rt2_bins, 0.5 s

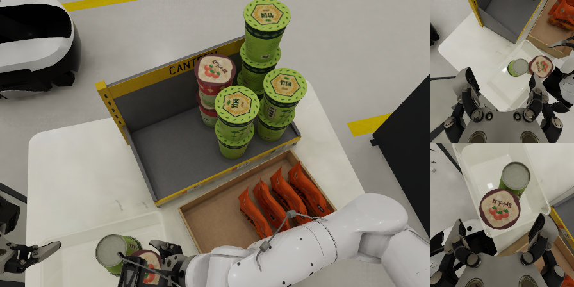R 286 187 163, 27 66 -70, 92 -38 0, 125. L 409 356 298, 47 -53 -70, -75 -66 0, 103. Camera 196 63 897, 44 -13 -89, -28 -96 0

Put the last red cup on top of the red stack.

0 134 139 110 128 128 128 0 128 128 128 128 128 128 46
